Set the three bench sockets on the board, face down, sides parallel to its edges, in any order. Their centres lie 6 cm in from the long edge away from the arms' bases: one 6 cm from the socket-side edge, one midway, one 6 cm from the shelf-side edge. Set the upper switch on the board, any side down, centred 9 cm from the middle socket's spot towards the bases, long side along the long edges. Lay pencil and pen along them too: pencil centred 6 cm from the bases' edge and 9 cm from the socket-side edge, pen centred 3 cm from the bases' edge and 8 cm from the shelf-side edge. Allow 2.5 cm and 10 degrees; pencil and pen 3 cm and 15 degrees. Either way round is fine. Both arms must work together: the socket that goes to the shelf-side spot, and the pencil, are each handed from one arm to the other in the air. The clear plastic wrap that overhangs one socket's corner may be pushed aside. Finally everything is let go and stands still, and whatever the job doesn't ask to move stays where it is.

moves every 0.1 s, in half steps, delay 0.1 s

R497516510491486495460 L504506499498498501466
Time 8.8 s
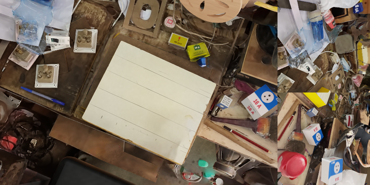C578 R594699245499560580600503499107e535684149 L396697330559559556569499428107e383691224

R494532517486472491460 L507514497495496504466
R492544523480462487460 L514522492493492505473
R490550523475458486460 L518524491494492507491e484494483
R491550525475456486460 L523530487492490507500e480492482
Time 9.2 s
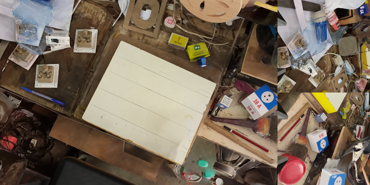C578 R592705249488569572598497520061e544679148 L398700330554562556573499432074e383691223

R493548526477458485469 L521536483488490509500
R493548526477458485485 L526538483487490510500
R493548526475458486495 L527538487488488509500
R496546527477458485500 L530536488488490509500
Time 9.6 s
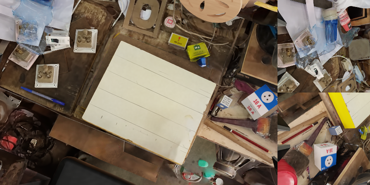C578 R590715254476581553587493549025e559672153 L401707327545570556579499439073e381691221

R494546528477456485500 L529536486488490509500e498500505
R494546528476458484500 L526528490492492507500e499500507
R497542529476458484500 L524524490494492507500
R497538529480460487500 L517520493493492505500
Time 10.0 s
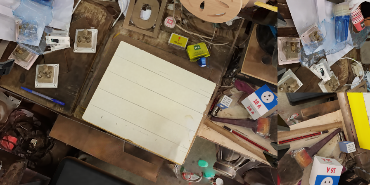C578 R588725259472591530567496574024e569666164 L405714325535576554584500445073e382691221

R498534529482464488500 L519516494494496502500
R499518520491480493500 L508506499
R498502512 L504502500
hold
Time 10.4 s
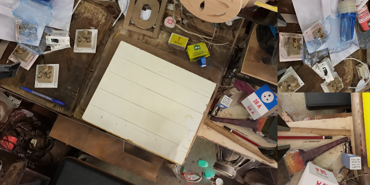C578 R588731263473595515551500586024e572665175 L408717324532579552585500448073e383691222

hold
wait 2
R496522501 L506520509
R490544502 L511540517
R484554502 L517552521
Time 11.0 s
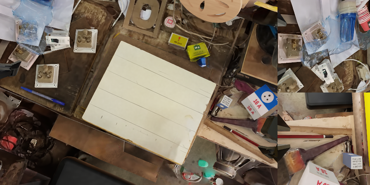C578 R588733263474595516551500586024e572666176 L408719325532579553585501448073e384692222

R484552504 L518550523
R489538504 L516538517
R493526505 L513528512
R498512505500502500476 L509514507500500500465e495500504
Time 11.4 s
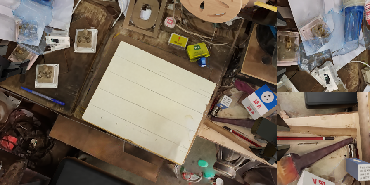C578 R585742264473595515551500586024e569669178 L410728329532579553585500448073e389693223

R499506503500502500476 L505506502500500500465e491498504
R498506501502500499485 L498500501500500500475
R499504498500500500494 L499500498500500500487
R499504498500500500494 L499500498500500500488
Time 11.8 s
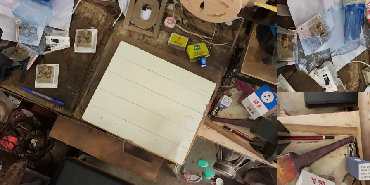C578 R585743264474595516551500586007e569669178 L411729330532579553585500448050e389693223

R499504498500500500494 L499500498500500500488
R499478498 L493486488
R499454498 L487474479
R501420502 L481452475
R503402503 L480442471
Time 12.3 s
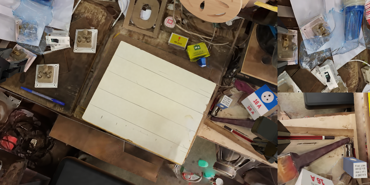C578 R585737264473595515551501586007e570668177 L410726327532579552586499448050e387692222

R504410505 L485436484
R503426503 L491440493
R501460502 L498460501
R503484501 L501482504
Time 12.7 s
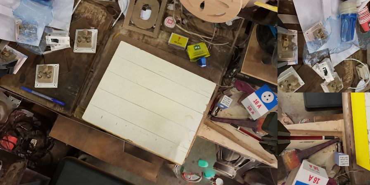C578 R585722264474595515551500586007e573664174 L407715323532579552586500449050e381690223

R500496500 L503496503
R501496502 L503496501
R501494502 L503496501
R501496502
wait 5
R480494504501500504494 L545498495500518500490
R462488507502498506494 L591496490500536500490
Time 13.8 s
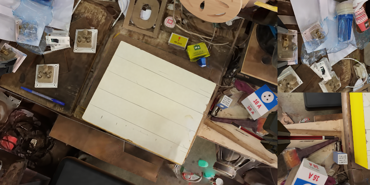C578 R585720264473595516551500586007e573663174 L409714323533579552584500447050e380690225

R437484510503496507494 L619492485500546500490
R425482511504496509494 L625490485500548500490
R419480513506496510494e498502494 L630490485500552500490
R421480512506496510494e500500496 L630492487500552500490
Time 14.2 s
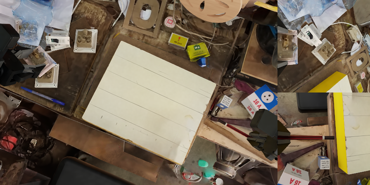C578 R572717267468593518549500587007e572665174 L432712320548579538564499423050e377689233

R425482511504494509494 L629492488503550501490e524496572
R421482512504494509494 L627490488503550501490e536496574
R417480514506494510494 L630490485500550500490
R417478514506494510494 L629488489502550499490
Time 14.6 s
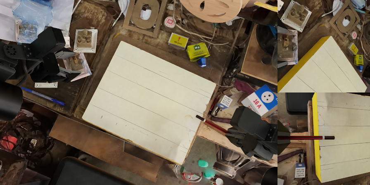C578 R557712269461590520546501589007e571667174 L459711316558579519532499405050e381687248

R419480513506496510494 L629488489502550499490
R422480514506496510494e493508514 L627488490502548499490
R434482513505496507494e497504514 L629486489502550499490
R445484509502496506494 L631486489502550499490
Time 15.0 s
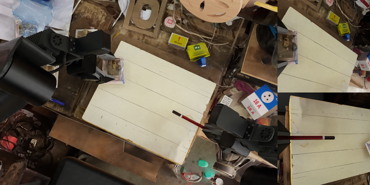C578 R542708272454586522544500590007e569670176 L484710313561579497496499400050e393684263

R468492506 L629488489502548499490
R488498503 L627492490500548500490
L592518494500534500490
L558542499502518499490
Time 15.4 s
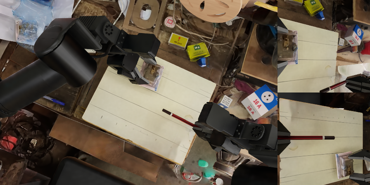C578 R537706273452585522543500590007e568670178 L508710310557579477463499407050e409678274

L523550499500508500490
L509538496
Re508492499 L502520499498500501518
Re508490499 L502510495498500501518e495494509
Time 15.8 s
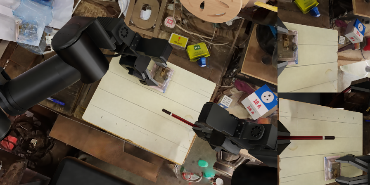C578 R536706273452585522543500590007e568670178 L513717310556579474458500409051e414677275

L503502497500500500514e493492509
L497500503
hold
hold
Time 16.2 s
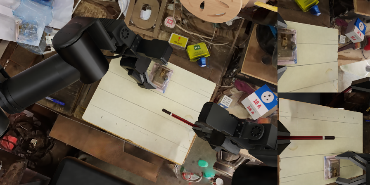C578 R536707273452585522543500590007e569669178 L514717310555579474457500410067e413676276

hold
hold
hold
L481476507
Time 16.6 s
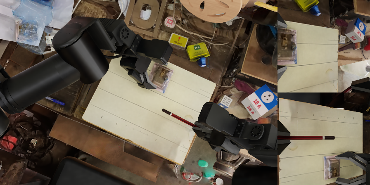C578 R536707273452585522543500590007e569669178 L514717310555579474457500409067e413676276

L464448517
L474426484501498502466
L495416444503500503466
L524424398503504503476
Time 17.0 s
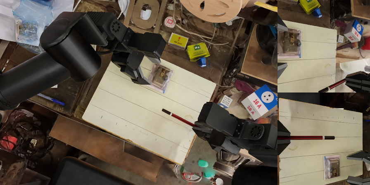C578 R536707273452585522543500590007e569669178 L509707308555580474459498409048e410675278

L538440386504502505493
L543450386504504505500
L538454401504506505500
L522472446
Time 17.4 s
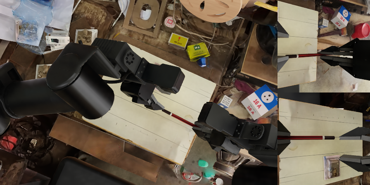C578 R536707273452585522543500590007e569669178 L515696287551582475459498409033e415674278

L510488481
hold
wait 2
L515518494
L527536487503500501500
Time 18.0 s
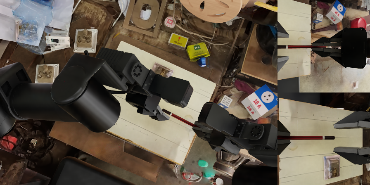C578 R536707273452585522543500590007e569669178 L517694282550583476458499409033e419673278

L527544481
L523540482
L513524490498500501467
L504510494498500501467
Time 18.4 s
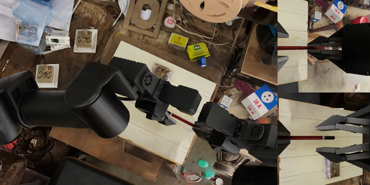C578 R536707273452585522543500590007e569669178 L522701280550583477457500409027e422675275

L500502500500500500479
L500500500500500500494
L500500500500500500494
L500500500500500500494
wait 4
R500500500500500500524
R500500500500500500524
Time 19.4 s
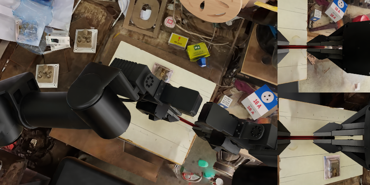C578 R536706273452585523543500590009e569669178 L522702280550583476457500410007e422676275

R500500500500500500519
R500500500500500500505
hold
hold
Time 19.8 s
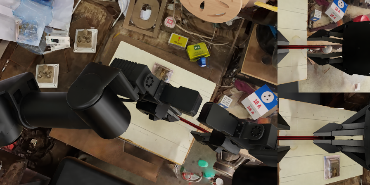C578 R536706273452585523543500590029e569669178 L522702280550583476457500410007e422676275

hold
R514474492
R529450486
R540436486 L468508506499500496494
R540436486 L436514512496500491494
R526460494 L402524524493498488494
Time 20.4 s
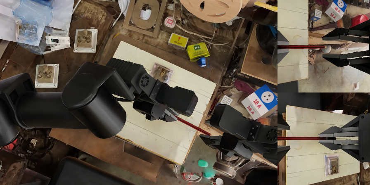C578 R541697270451585522542501591029e572665176 L519702280552582476457500410007e417677273

R513486499e517476495 L386526526490498487494
Re514480497 L376530528490496487494
R504500500 L377530527492496486494
L379534525490496487494
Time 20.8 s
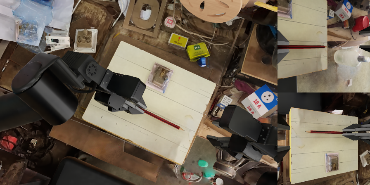C578 R543694269452585522543501590029e575661175 L498706285560574471457501410007e394682265

L381536526490496487494
L411548520494496491494
L439562514495496498494
Re508486499 L472552500
